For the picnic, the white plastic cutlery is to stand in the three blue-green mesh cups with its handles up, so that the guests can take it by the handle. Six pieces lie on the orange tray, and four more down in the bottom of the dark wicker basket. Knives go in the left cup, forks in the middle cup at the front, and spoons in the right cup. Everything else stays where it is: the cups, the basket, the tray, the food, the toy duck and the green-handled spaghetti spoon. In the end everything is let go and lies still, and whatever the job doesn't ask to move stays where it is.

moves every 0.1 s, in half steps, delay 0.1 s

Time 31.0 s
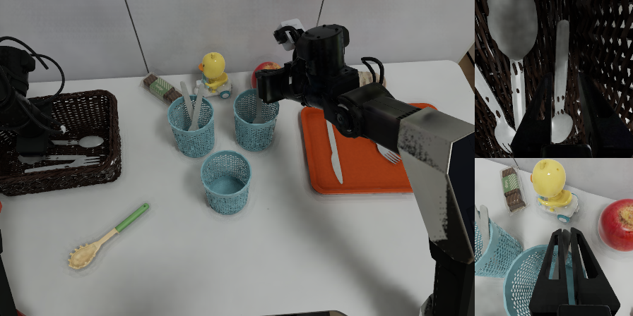C561 R507632371442546568581520555007 L398664351491597523496476597022

R502532500 L503508492499500510506
R504546500 L504508496
R504542500496500498521 L502508498500500502474
R506538501496500498521 L502506498500500502473
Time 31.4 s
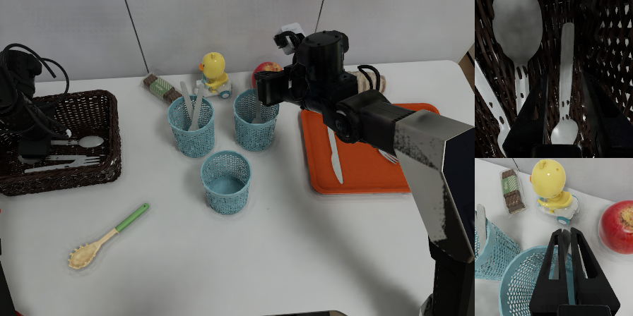C561 R507636371442545568581520556011 L398665350486596524498476597015

R504524500496500498515 L502504500500500502485
R504518500 L502504498500500500491
R502512502 L502504498498500500491
R504512502 L502504498498500500491
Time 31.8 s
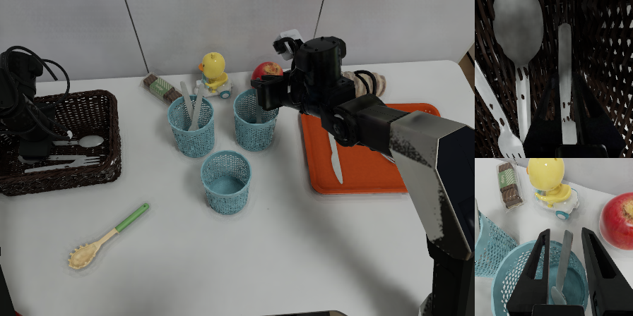C561 R507638371442546567581521556026 L398665350486596524498475597010

R504510502
R502510500
R502508500
R502504500
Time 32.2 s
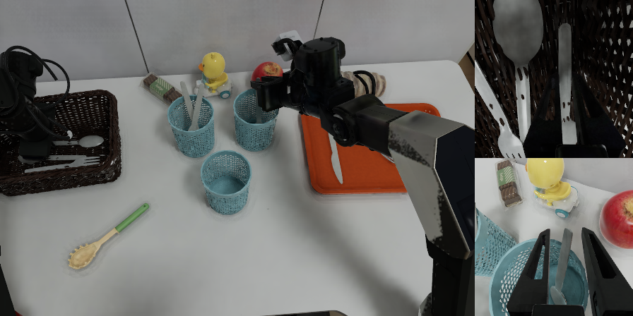C561 R507639371442547567581520556026 L398665350486596524498475597010

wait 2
R504492496 L500488500502500500491
R509480491 L500472500506500501491
R524466482496506498500 L500432500514500501491
R536450475494508497500 L498396502520500502491
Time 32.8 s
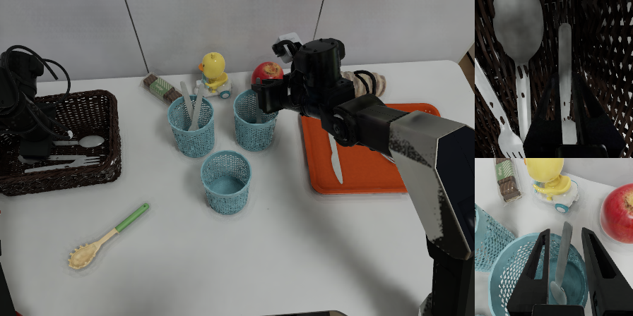C561 R509639368443551565581521554026 L398663350486596525499475597010

R564468476479518488500 L511368507528506507491
R586494478466526481500 L525366508531514511491
R602530483452532474500 L561378510530534521491
R612556486445536469500 L586386508529546529491
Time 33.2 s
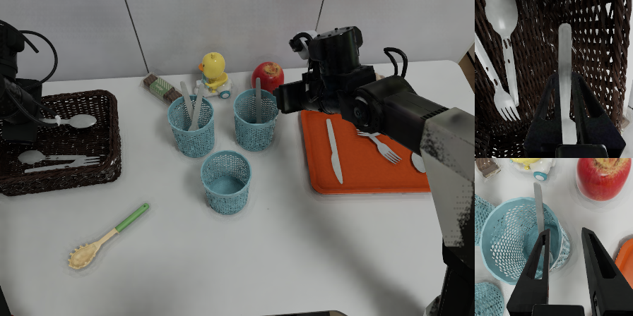C561 R524640362461572557591519537026 L403641351482589542511460591010

R613576492443536467500 L612394510531554533491
R609588494441534466500 L618400509531556535491
R587588498448528471500 L622402507531552535491
R566586504456520478500 L622402507531550535491
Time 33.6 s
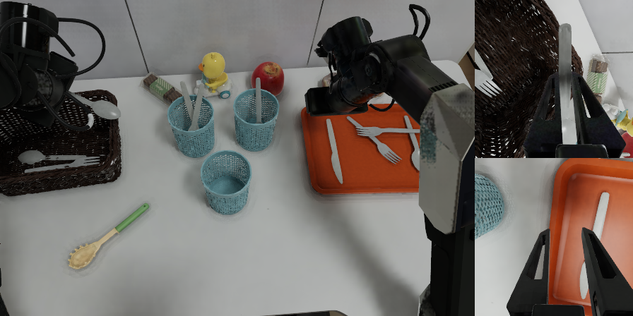C561 R544653359491595530599506511026 L425623354482574564554453570010

R536568503471512487500 L624402509533548533491
R517552508485506493500 L622402509535544531491
R508526505492502495500 L628418508537540532491
R504506504 L634436508537538534491
